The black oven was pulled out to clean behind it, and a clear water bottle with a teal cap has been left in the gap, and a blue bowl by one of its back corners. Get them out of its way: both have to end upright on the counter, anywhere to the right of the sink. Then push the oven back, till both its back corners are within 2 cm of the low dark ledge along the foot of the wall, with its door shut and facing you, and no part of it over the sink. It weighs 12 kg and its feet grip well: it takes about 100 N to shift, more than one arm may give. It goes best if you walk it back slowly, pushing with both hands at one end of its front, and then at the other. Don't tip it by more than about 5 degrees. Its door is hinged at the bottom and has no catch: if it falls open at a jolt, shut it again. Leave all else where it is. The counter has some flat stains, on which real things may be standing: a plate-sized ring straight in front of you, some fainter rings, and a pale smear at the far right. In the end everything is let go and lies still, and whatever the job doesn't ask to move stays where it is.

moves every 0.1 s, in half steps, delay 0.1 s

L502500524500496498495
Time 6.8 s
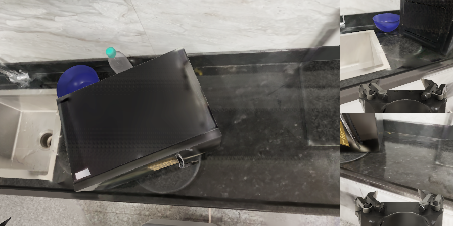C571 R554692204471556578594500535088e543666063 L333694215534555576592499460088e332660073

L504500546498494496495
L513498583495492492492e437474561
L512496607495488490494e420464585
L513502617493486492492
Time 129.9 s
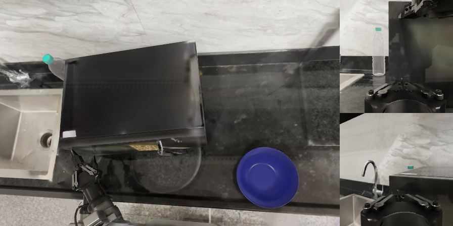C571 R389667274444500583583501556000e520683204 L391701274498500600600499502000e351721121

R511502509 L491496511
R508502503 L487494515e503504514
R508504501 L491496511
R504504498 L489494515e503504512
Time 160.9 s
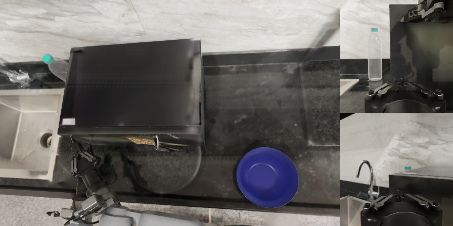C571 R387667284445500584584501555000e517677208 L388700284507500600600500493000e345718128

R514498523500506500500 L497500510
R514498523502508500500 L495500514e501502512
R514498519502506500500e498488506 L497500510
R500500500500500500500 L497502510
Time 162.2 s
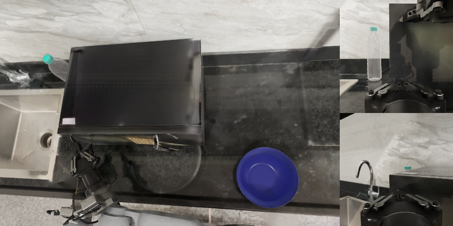C571 R387667285446500584584501554000e517675208 L388700284507500600600499493000e345719129

L500500500500500500500
L500500500
L498498496
L500500494
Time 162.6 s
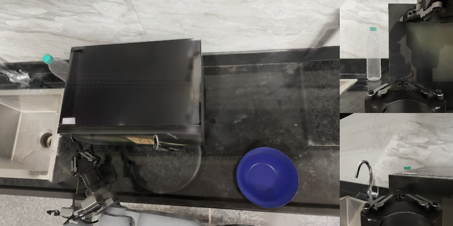C571 R388667285446500584584501554000e517675208 L388700284507500600600499493000e345718129

L500500496e496496494
hold
hold
hold
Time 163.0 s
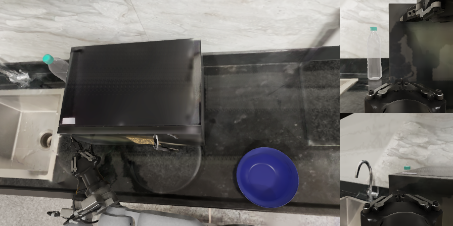C571 R388667285446500584584501554000e517675208 L388700284507500600600499493000e344718128

hold
L492498501500504500500
L484498501
L482498503
L492502507
L497504508
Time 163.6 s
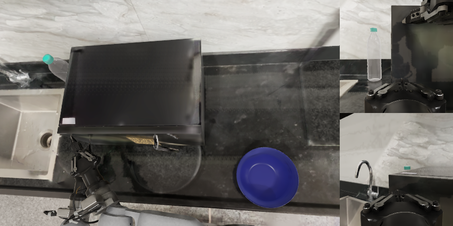C571 R388667285446500584584501554000e517675208 L387699284509500600600499491000e343717128

L497504508
L498504506
L499504508
L499504510
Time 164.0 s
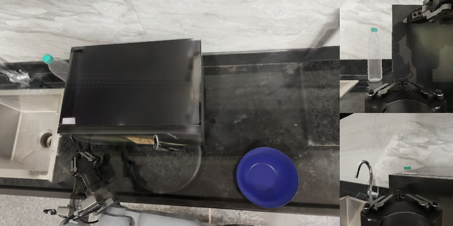C571 R387667285446500584584501554000e517675208 L386699285509500600600499491000e343717129

L499504512
L499504514
L499504518
L498504520
L498504524
L498504524
L498504524
L498504524
L498504524
L498504524
L498504524
L498504524
L498504524
L498504524
L498504524
L498504524
L498504524
L498504524
R500500502 L498504524
R502500506 L498504524
R505498508 L498504524
R507498509 L498504524
R509498513 L498504524
R511498515 L498504524
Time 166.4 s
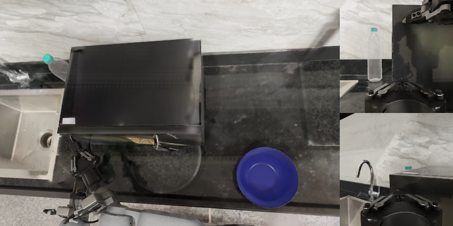C571 R387667285445500583583501555000e517675208 L386699285509500600600499491000e343717129

R513496517 L498504524
R516496521 L498504524
R516496521500506500500 L498504524
R516498523500508500500 L498504524
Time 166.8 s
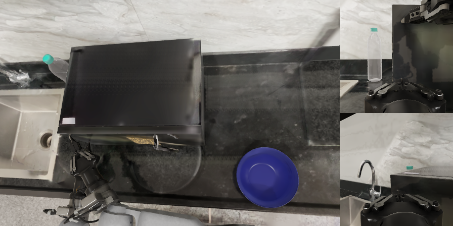C571 R386667285444500583583502556000e517675209 L386699285509500600600499491000e343717129

R516498523502508500500 L498504524
R518498525502506498500 L498504524
R520498525500508498500 L498504524
R520498526500508500500 L498504524
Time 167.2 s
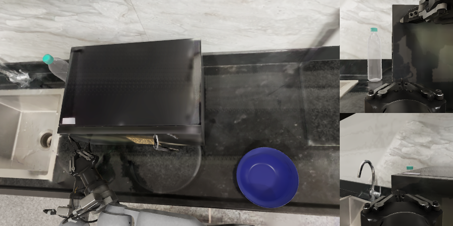C571 R386667285444500583583501556000e516675209 L386699285509500600600499491000e343717129

R520498526502508500500 L498504522
R518498527502508500500e500488504 L499506536e509508533
R518500529500508500500e500486504 L498504522
R514500519 L501504510e502502506
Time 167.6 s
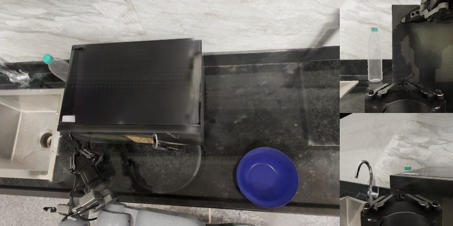C571 R386667287446500584584501554000e516674209 L386699287509499600600500491000e343717131

R514500519 L499504508
R514500521502506500500 L497506514e505504510
R514500521502506500500 L499506510
R516500521500506500500 L499506508
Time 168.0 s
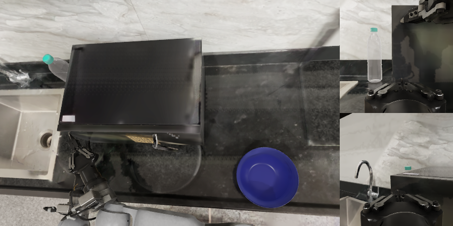C571 R386667287446500584584501554000e515673210 L386699287509499600600499491000e343717131

R516500519500506500500 L499506508
R515500515 L499506508
R515502511 L499506508
R513502507 L499506508
R512502505 L499506508
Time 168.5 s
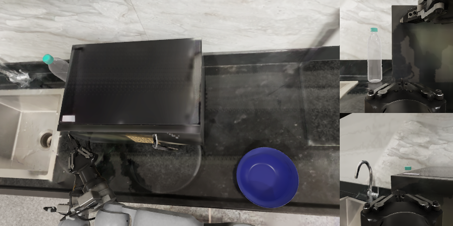C571 R386667287447500585585502553000e515673210 L386699287509499600600499491000e343717131

R510502501500502498500 L499506508
R508502501 L499506508
R506502502 L499506508
R504500502 L499506508
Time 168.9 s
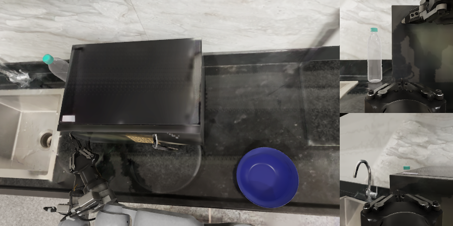C571 R386667287447500585585501553000e515673210 L386699287509499600600499491000e343717131

R504500502 L499506508
R504500502 L499506508
L499506508
L499506508
L499506508
L499506508
L499506508
L499506508
L499506508
L499506508
L499506508
L499506510500502500500
L499506512
L499506516
L499506518498502500500
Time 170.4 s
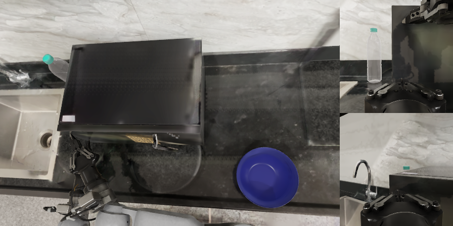C571 R387667287447500585585501553000e515673210 L386699287510499600600499490000e342717131

L500506520
L500506522498504500500
L500506522
L500506522
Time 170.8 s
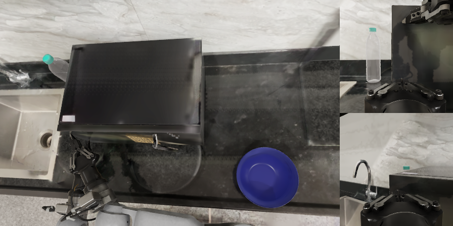C571 R387667287448500585585501552000e516673210 L386699285511499599599499489000e342717131

L500500500500500500500
L500500500500500500500
R496498496 L499502488
R496498496 L497500490
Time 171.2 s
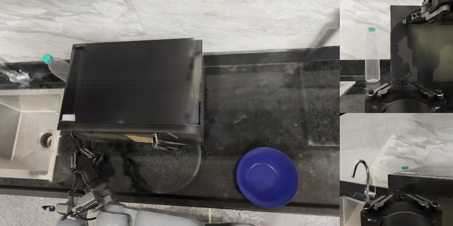C571 R388667288448500585585501552000e516673210 L387699286512499599599499488000e341716130

R496500496 L498500494e500498494
R496500498 L496498500
R496500498 L490502503
L487506507
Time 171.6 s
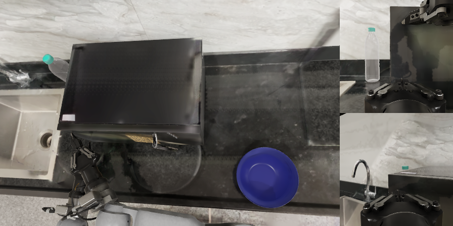C571 R387667288448500585585501552000e516673210 L387699286512499599599499488000e341716130

L487506509
L493504509
L495500508
L495498510
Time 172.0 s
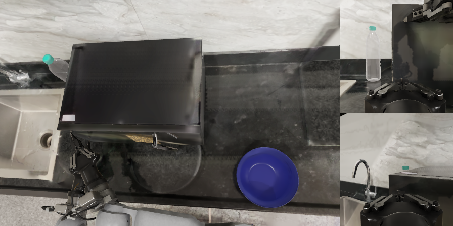C571 R387667287448500585585501552000e516673210 L386700286512500599599499488000e341716130

L495498512
L493496513
L493496517
L493496519
L494496521
L494496525
L492496527
L492494531
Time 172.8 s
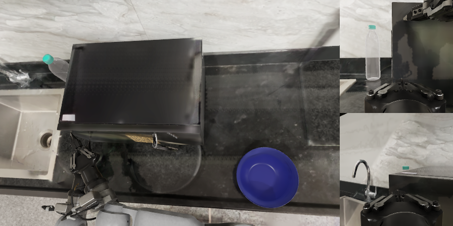C571 R387667287448500585585501552000e516673210 L386701287513501599599499487000e341716130

L492494529
L500500500500500500500
L500500500500500500500
L499506492
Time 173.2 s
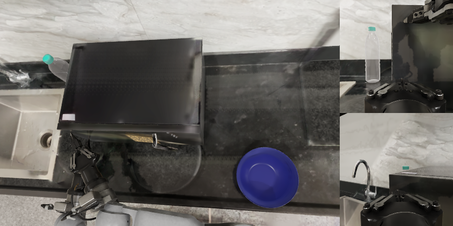C571 R387667287448500585585501552000e516673210 L386699288513500599599499487000e341716131

L501506484
L499502488
L498500494
L496498498
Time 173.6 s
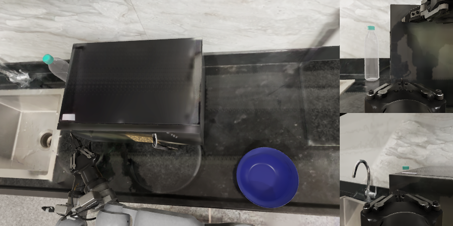C571 R387667287448500585585501552000e516673210 L387700286513500599599499487000e341716129

L496498498
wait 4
L496500504
L495502508502498500500
L495502510
